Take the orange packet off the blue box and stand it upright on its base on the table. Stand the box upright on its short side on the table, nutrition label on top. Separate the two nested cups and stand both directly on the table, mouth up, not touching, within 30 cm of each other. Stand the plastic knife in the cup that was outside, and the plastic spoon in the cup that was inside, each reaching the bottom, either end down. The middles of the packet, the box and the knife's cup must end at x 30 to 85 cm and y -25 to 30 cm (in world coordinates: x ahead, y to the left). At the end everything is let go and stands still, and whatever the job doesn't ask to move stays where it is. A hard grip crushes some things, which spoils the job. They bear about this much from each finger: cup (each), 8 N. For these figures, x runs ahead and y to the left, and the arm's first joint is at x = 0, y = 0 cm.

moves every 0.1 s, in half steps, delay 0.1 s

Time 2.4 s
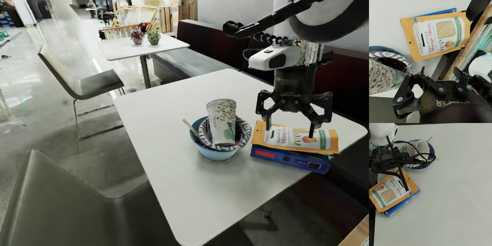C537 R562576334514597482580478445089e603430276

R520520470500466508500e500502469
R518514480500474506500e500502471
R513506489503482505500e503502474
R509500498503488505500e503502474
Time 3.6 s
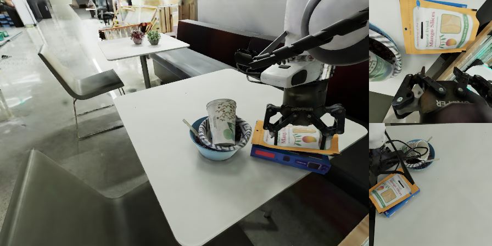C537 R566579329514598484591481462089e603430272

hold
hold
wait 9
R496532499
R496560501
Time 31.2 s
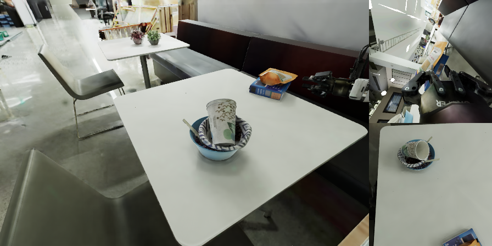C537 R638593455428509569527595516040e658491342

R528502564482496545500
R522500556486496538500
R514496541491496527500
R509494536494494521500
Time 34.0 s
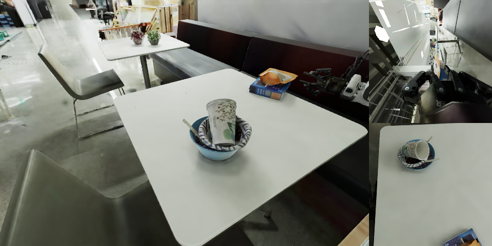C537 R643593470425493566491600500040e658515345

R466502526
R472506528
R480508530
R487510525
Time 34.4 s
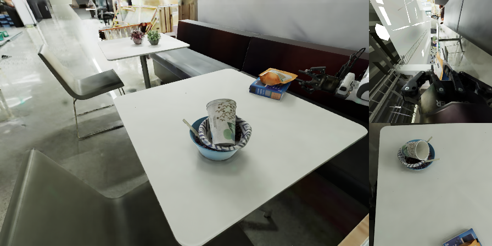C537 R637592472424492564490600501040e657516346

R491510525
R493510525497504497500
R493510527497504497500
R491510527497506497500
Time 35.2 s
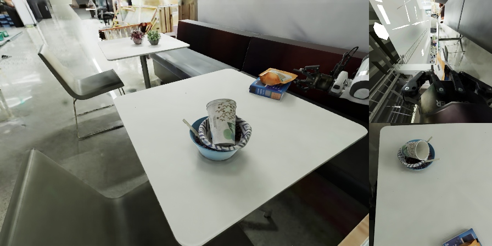C537 R633591475423492564491600501040e654517348

R504510516497506497500
R505510514497506497500
R505510514496506499500
R503508511
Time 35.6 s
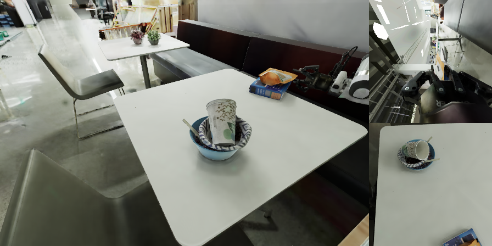C537 R633592476424494564492600500040e654518348

R502504509500504500460
R500502506500504500460
R501500504500502500463
R502498501500502500472
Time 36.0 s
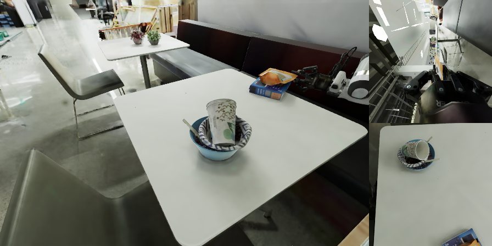C537 R633593477425494566492600500019e653518348

R501498498502500501482
R501498498502500501491
R501498498502500501495
hold
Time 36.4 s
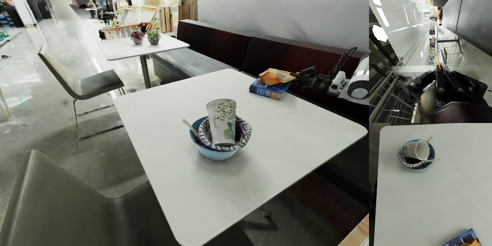C537 R633593477425494566492600500004e653518348

R501496498
R501496498
R501496498
R501496498
R501496498
R501496498
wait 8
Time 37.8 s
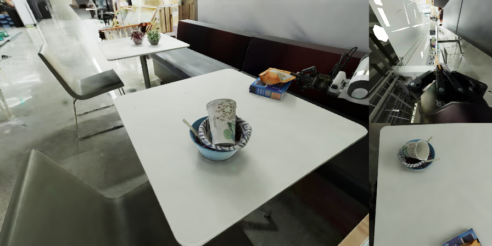C537 R633593477425494566492600500004e653518348

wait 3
R497482495
R496462493502500499496
R488434461515502492496
R478412430526502486496
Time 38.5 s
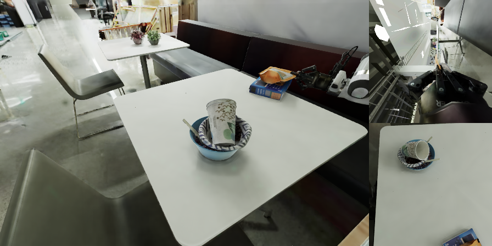C537 R633590478425492566492600503004e654516348

R467400400534504480496
R460398379537506477496
R453404367538506475496
R446410361536508473496
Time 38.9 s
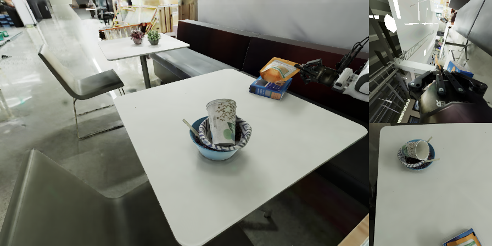C537 R630576466426483565501596526004e659500343

R444418363535508470496
R443422365536508468496
R445430373532508467496
R451438383529508469496
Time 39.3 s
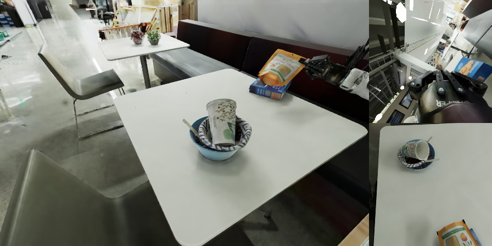C537 R623565450426479563515587546004e661483336

R461452407522508473496
R462454411522508473496
R462454411525508469496
R469462430519506476496
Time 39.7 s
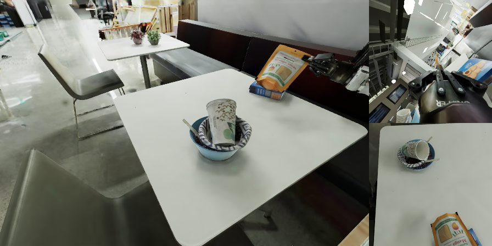C537 R618559439425479563526578556004e660473331

R468462427520506472496
R468460425525506469496
R464460418528506464496
R465460416529506460496
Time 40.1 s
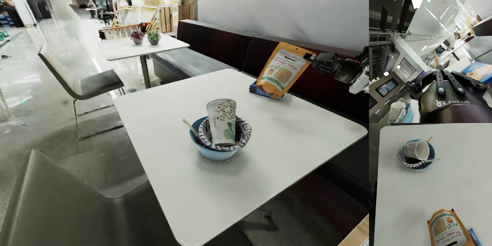C537 R614555430425480563537565566004e658465327

R467464416530504458496
R468466419530504456496
R471470424528504456496
R472474426528502456496
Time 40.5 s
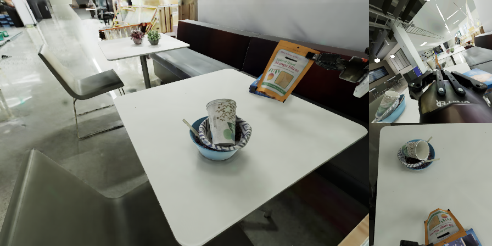C537 R609551419423484561551542575004e653455321

R477482432528502456496
R480490435529502454496
R483498440527500453496
R487506442527500453496
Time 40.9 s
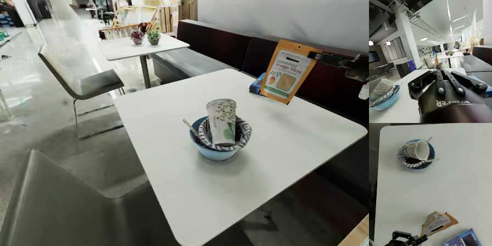C537 R606548412421488561558521579004e648449317

R491516448522498456496
R494522453519498460496
R496528462511498468496
R498532468505496474496
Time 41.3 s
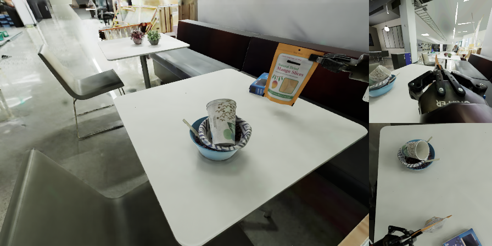C537 R604549407421494560561497579004e645446315

R499530475501496480496
R501530482498496485496
R500530485497496489496
R500532485496496491496
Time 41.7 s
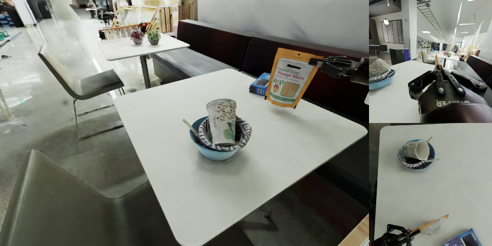C537 R604552405421496561561492579004e645446314

R499534487496496493496
R499532489496496493496
R499528489496496493496
R498522491494494492496
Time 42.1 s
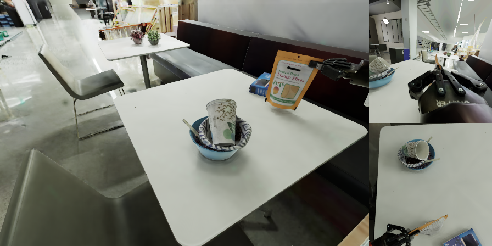C537 R604554405421496561561492579004e646446315

R500520492494494492496
R500518494494494492496
R500516494494494492496
R501512496495496495496
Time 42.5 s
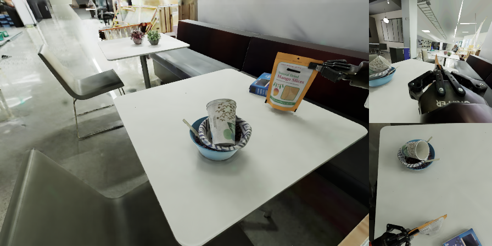C537 R604555404420498560560492579004e646447315

R500506500
hold
hold
hold
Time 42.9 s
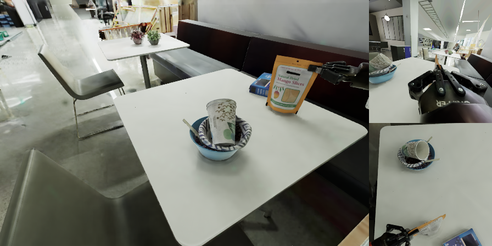C537 R604556404419500559559491580004e646447316

hold
hold
hold
hold
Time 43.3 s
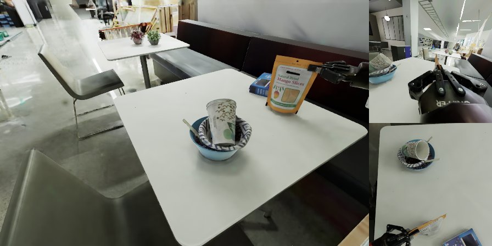C537 R604556404419500559559492580004e645447316

hold
hold
hold
hold
R499500498500500500540
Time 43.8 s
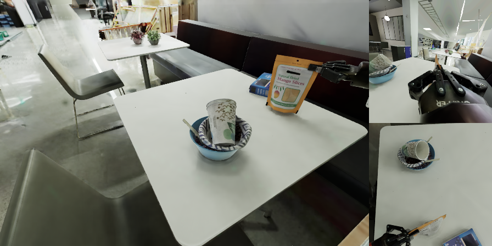C537 R604556404419500559559492580004e645447315

R499500498500500500540
R499500498500500500539
R499502498500500500530
R499502498500500500522
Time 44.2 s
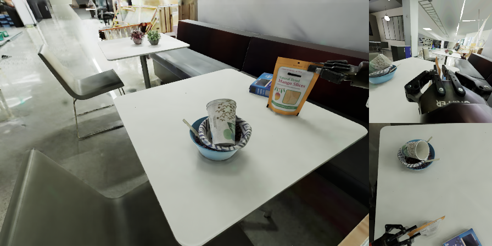C537 R604556404419500559559492580032e645446315

R499502498500500500513
hold
hold
hold
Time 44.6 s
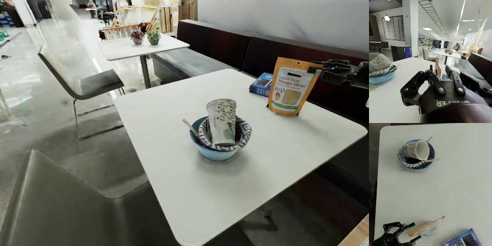C537 R604556404419500559559492580046e645446315

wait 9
R523498483
R544496468
R564494455
R574486448
R576480450505502503540
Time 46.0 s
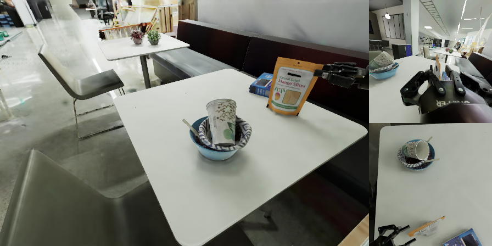C537 R611558399419503559558491581046e647446313

R572480455507500504540
R563490488519498497537
R555502519531496492528
R551514549545494487519
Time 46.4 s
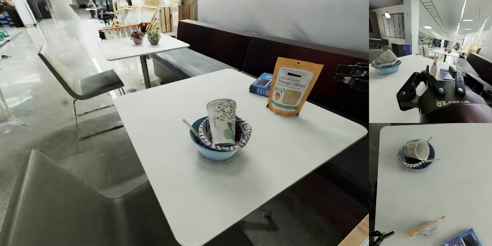C537 R621557394419502559558485580074e650447311

R547526564551494487511
R546540575556494486500
R545548580556494486500
R541554586556494484500
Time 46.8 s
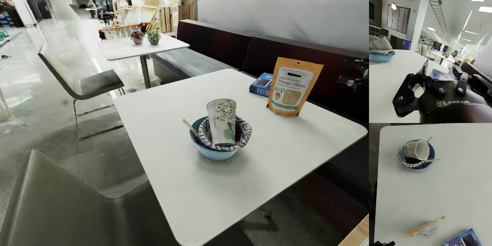C537 R627559401418499558554464576085e655453314

R536554590556492484500
R531554593556492484500
R528556595555492482500
R519544574542494489500
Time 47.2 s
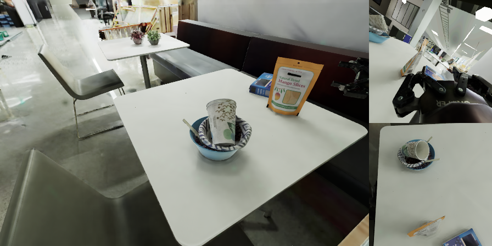C537 R632566413416496555546441566085e663464321

R518546573540496488500
R516548577543496485500
R514540564537496487500
R512546572537496485500
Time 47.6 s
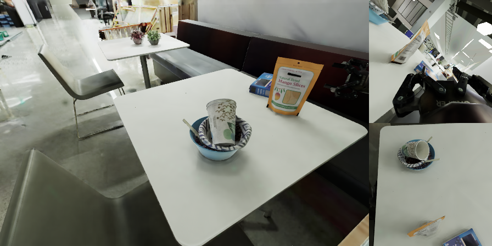C537 R635572424415494552538425554085e666476328

R510552577540496482500
R508548569535496485500
R506554576534496482500
R504562584537496479500
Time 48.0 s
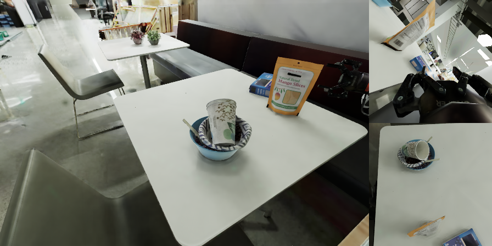C537 R636575431413494549531416544085e667483332

R505556574532496482500
R501560581533496478500
R500564585535496476500
R502558575530496479500
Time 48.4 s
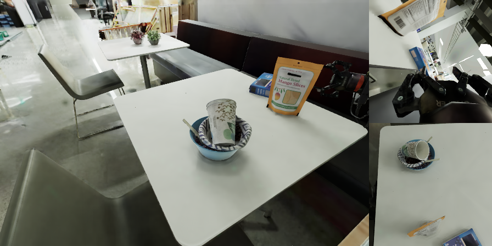C537 R636581442411498546518407531085e665493337

R498560578531494477500
R496560576531494477500
R497558572530496479500
R500550554523498485500
